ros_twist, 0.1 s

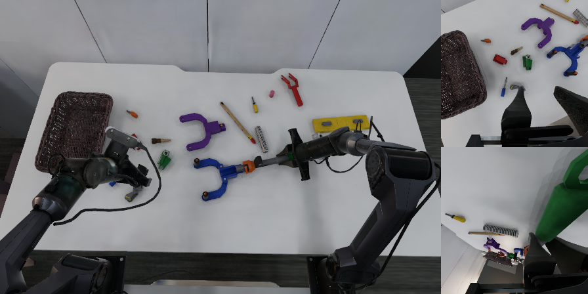R 341 -218 30, 10 55 -83, -94 -22 -26, 22. L 259 229 173, 39 -18 -90, -43 -90 0, 63. Camera -9 15 903, 41 -3 -91, -1 -100 3

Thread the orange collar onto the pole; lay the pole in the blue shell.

right_twist: {linear: {x: 0.005, y: 0.001, z: 0.008}, angular: {x: 0.00, y: 0.00, z: 0.00}}
right_gripper: {position: 0.000}
left_twist: {linear: {x: 0.000, y: 0.000, z: 0.000}, angular: {x: 0.00, y: 0.00, z: 0.00}}
left_gripper: {position: 0.063}
